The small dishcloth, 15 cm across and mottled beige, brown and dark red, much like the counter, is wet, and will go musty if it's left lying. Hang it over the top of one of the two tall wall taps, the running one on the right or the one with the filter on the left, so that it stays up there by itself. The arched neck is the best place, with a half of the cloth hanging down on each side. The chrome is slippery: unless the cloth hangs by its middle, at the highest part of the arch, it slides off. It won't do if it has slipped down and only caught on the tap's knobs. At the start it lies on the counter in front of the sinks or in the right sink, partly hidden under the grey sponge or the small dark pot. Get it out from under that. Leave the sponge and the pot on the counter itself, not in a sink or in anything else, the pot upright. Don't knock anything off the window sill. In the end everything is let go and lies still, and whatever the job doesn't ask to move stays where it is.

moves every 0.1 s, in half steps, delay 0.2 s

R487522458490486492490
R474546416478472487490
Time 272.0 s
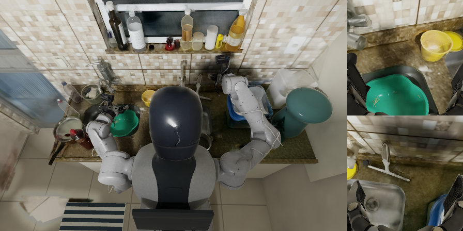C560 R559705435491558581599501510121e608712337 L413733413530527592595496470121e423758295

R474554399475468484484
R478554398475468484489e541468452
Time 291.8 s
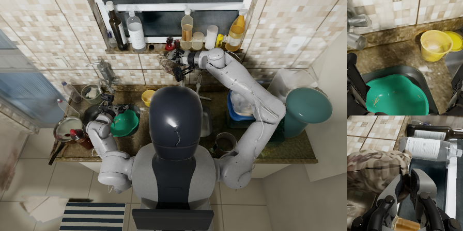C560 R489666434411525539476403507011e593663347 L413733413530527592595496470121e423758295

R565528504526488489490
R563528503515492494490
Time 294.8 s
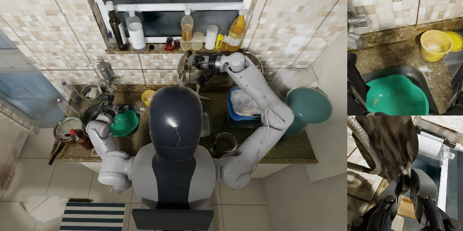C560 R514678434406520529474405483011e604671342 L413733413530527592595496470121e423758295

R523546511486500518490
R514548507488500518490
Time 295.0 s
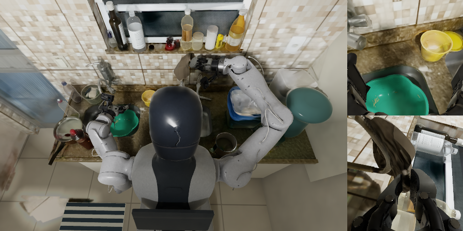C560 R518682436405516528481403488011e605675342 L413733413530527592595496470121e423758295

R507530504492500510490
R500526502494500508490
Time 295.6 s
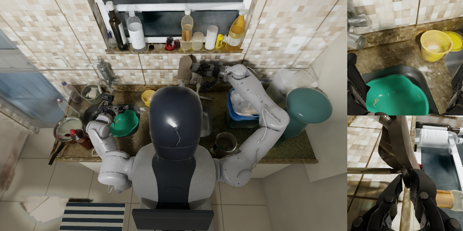C560 R519692437404506527493400496011e605681343 L413733413530527592595496470121e423758295

R496512501498500507490
R494516500498500507490
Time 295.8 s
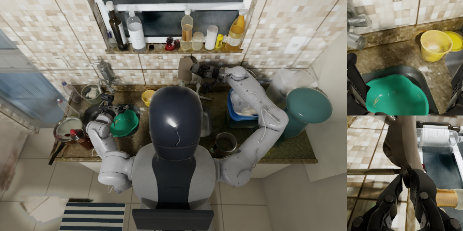C560 R519693437404504527495400497011e605683344 L413733413530527592595496470121e423758295

R494516500497500505490
R494514500497500505490
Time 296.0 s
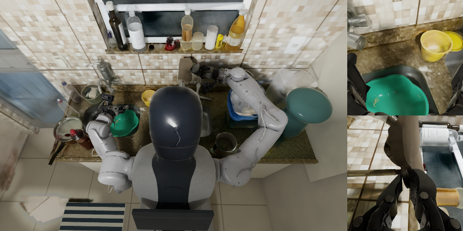C560 R519695437404502527497400498011e605684344 L413733413530527592595496470121e423758295

R494514500497498505490
R493508498
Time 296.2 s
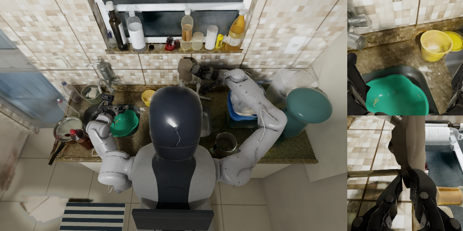C560 R519696437404501528499400499011e605685344 L413733413530527592595496470121e423758295

R496502499
R496498499
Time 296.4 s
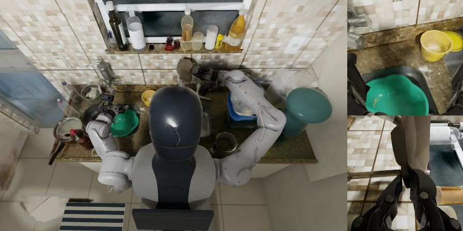C560 R519698437404500527500400500011e605685344 L413733413530527592595496470121e423758295

R496498499
R495498497
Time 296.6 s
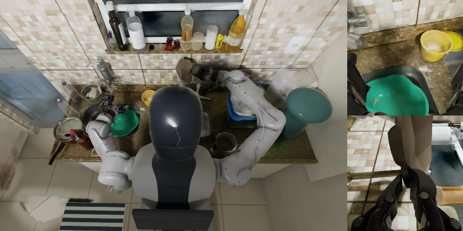C560 R519698437404500527500400500011e605686344 L413733413530527592595496470121e423758295

R495498497
R496498499
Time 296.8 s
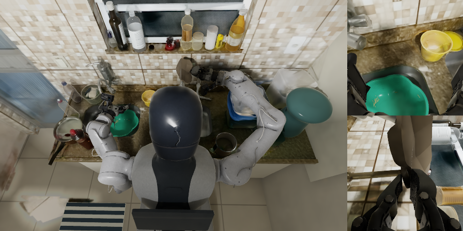C560 R519698437404500527500400500011e605686345 L413733413530527592595496470121e423758295

hold
hold
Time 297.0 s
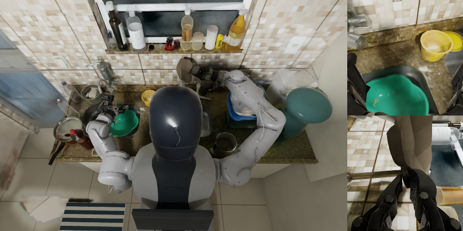C560 R518698437404500527500400500011e605686345 L413733413530527592595496470121e423758295

hold
hold
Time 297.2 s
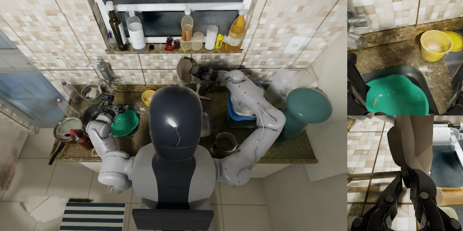C560 R518698437404500527500400500011e604686345 L413733413530527592595496470121e423758295

hold
hold
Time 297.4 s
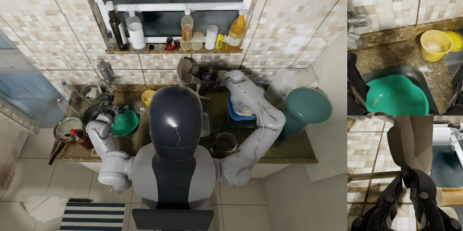C560 R518698437404500527500400500011e604686345 L413733413530527592595496470121e423758295

hold
hold
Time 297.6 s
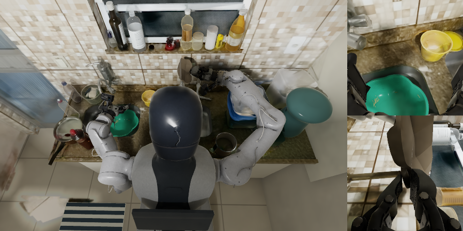C560 R518698437404500527500400500011e604686345 L413733413530527592595496470121e423758295

hold
R500500508498502500490
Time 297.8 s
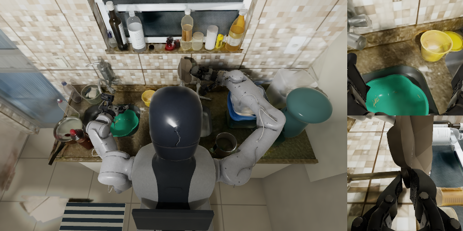C560 R518698437404500527500400500011e604686345 L413733413530527592595496470121e423758295

R502500516496502501490
R501500518496500501490
R501500510
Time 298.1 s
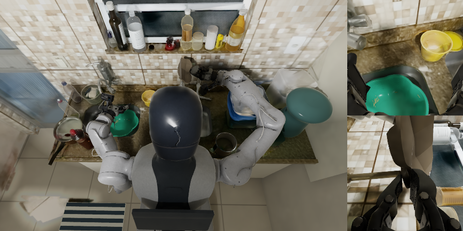C560 R518697438404500527500400500011e604686345 L413733413530527592595496470121e423758295

R501500510496500501490
R502500514
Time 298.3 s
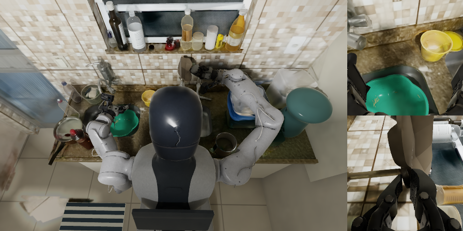C560 R518697440404500527501400502011e603686346 L413733413530527592595496470121e423758295

R500500516496500501490
R500502515
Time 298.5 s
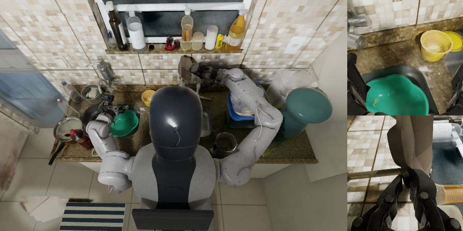C560 R518697441404499527501400503011e602686347 L413733413530527592595496470121e423758295

R500502508
hold
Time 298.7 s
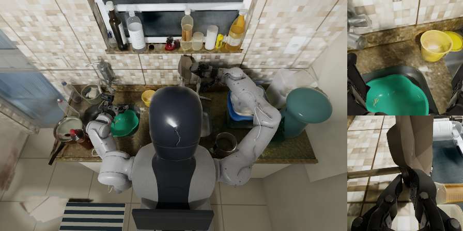C560 R518697443404499527502400504011e600686348 L413733413530527592595496470121e423758295

hold
hold
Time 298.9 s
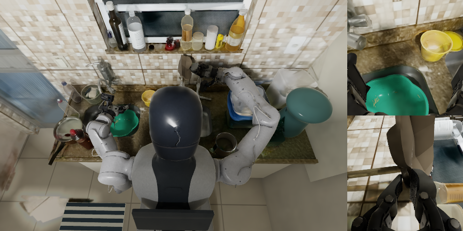C560 R518697443404499527502400504011e600686349 L413733413530527592595496470121e423758295

hold
R501502512
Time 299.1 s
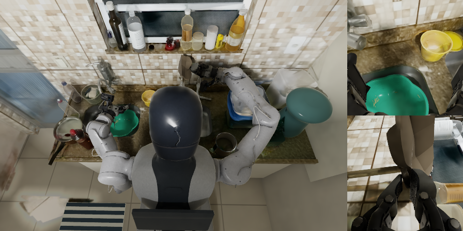C560 R518697443404499527502400504011e600686349 L413733413530527592595496470121e423758295

R502502522
R500502516500502500540
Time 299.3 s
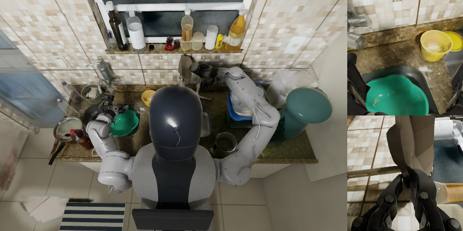C560 R518697444404500527502400504011e599686349 L413733413530527592595496470121e423758295

R500500506500500500540
R500500500500500500540
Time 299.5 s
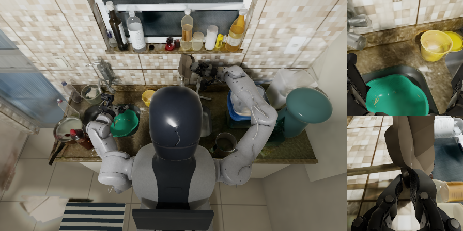C560 R518698445404500527502400504014e598687350 L413733413530527592595496470121e423758295

R500500500500500500532
R500500500500500500519
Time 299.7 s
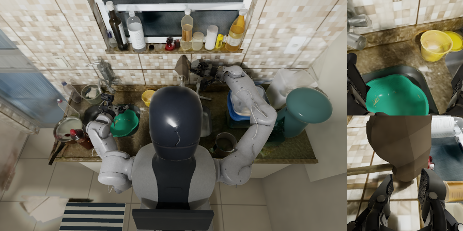C560 R518697446404499527502400504051e598687351 L413733413530527592595496470121e423758295

R500500500500500500508
hold
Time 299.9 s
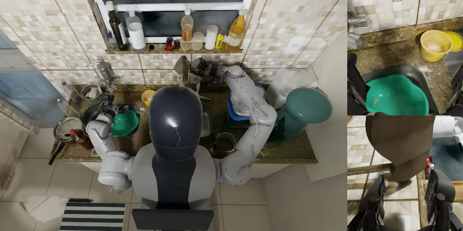C560 R518698446404499527502400504069e598687351 L413733413530527592595496470121e423758295

hold
hold
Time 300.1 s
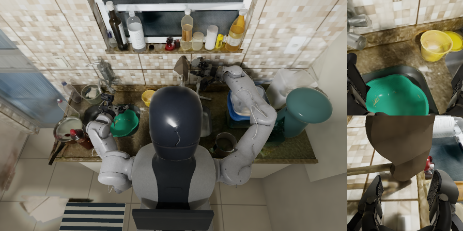C560 R518698446404499527502400504070e598687351 L413733413530527592595496470121e423758295

R525500483
R549500467
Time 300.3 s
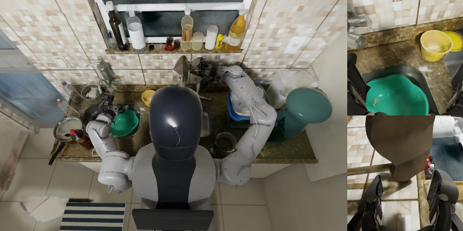C560 R518698446404499527502400504070e598687350 L413733413530527592595496470121e423758295

R543500475
R540500477
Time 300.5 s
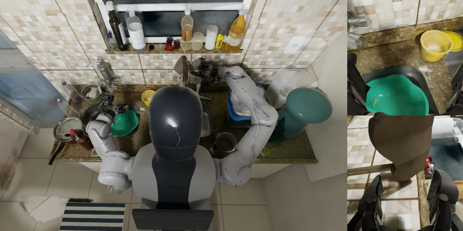C560 R522698442404499527502400504070e601687348 L413733413530527592595496470121e423758295

R538502472
R543502475
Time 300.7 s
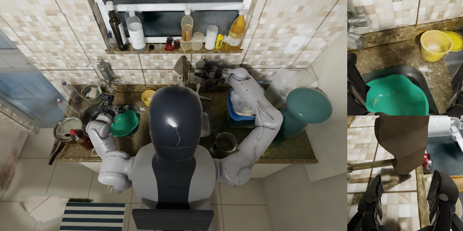C560 R525697440404499527502400504070e604687345 L413733413530527592595496470121e423758295

R525500485
R519500487
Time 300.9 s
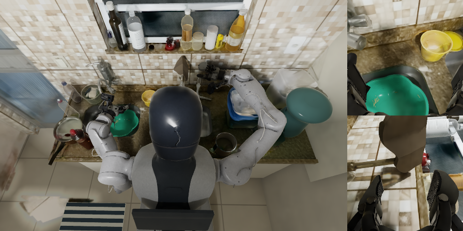C560 R530698438404499527502400504070e606687343 L413733413530527592595496470121e423758295

R519500485
R521502486
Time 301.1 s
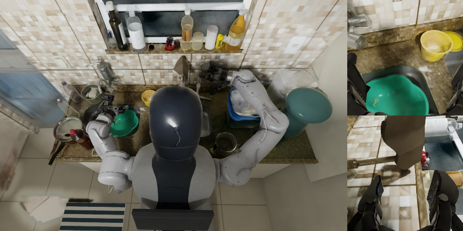C560 R531697437404499527502400504070e608687341 L413733413530527592595496470121e423758295

R515502488
R514502488
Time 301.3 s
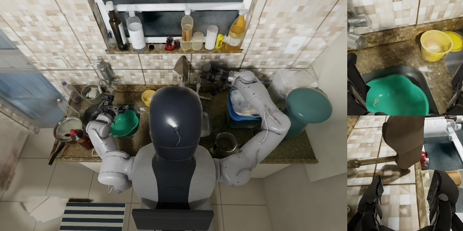C560 R534697435404499527502400504070e609687340 L413733413530527592595496470121e423758295

R514502490
R515502492
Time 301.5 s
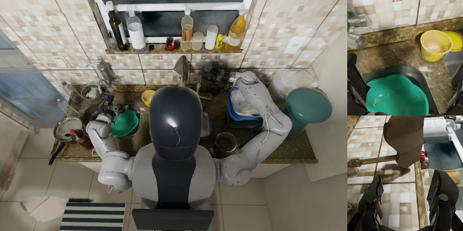C560 R535697434404499527502400504070e610687339 L413733413530527592595496470121e423758295

R512502491
R508500492
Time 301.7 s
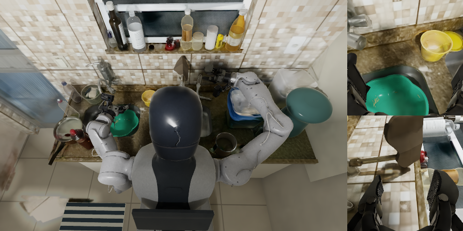C560 R536698434404499527502400504070e611687338 L413733413530527592595496470121e423758295

R503500497
R501502498
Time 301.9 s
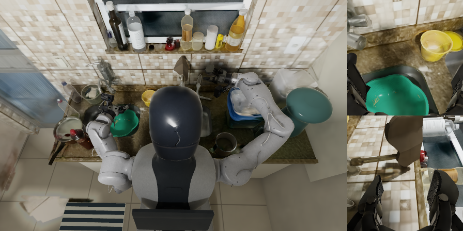C560 R537697433404499527502400504070e611687337 L413733413530527592595496470121e423758295

hold
hold
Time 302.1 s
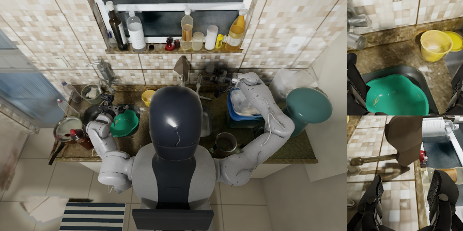C560 R537697433404499527502400504070e612687337 L413733413530527592595496470121e423758295

hold
hold
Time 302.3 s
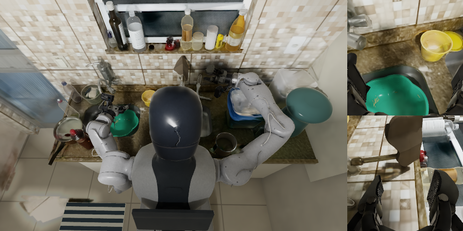C560 R537698433404499527502400504070e612687337 L413733413530527592595496470121e423758295

hold
hold
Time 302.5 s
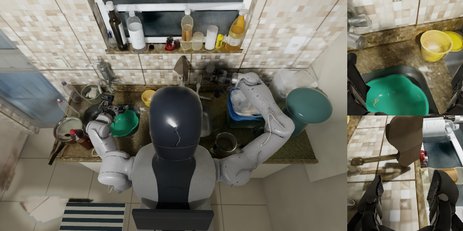C560 R537698433404499527502400504070e612687337 L413733413530527592595496470121e423758295

hold
hold
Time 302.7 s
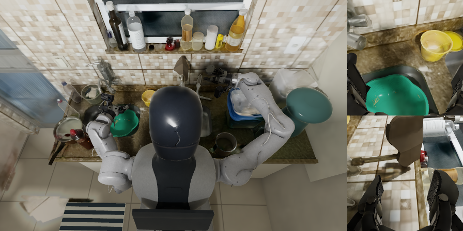C560 R537698433404499527502400504070e612687337 L413733413530527592595496470121e423758295

hold
hold
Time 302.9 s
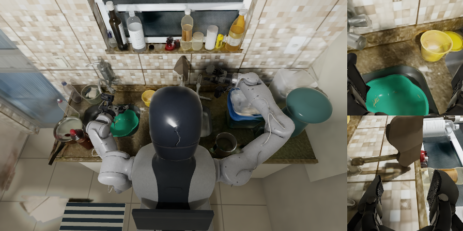C560 R537698433404499527502400504070e612687337 L413733413530527592595496470121e423758295

hold
hold
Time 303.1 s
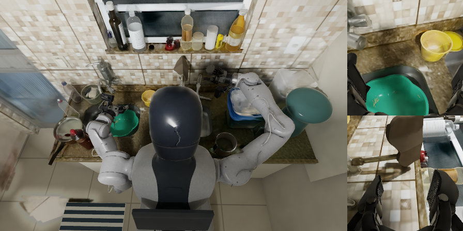C560 R537698433404499527502400504070e612687337 L413733413530527592595496470121e423758295

done
